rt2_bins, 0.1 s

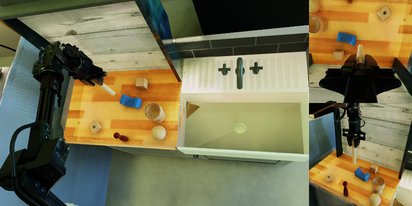R 382 146 241, -1 -2 -100, -10 99 -2, 15. Camera 162 -243 792, 27 34 -90, 14 -94 -31

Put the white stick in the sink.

0 128 106 129 128 129 129 255
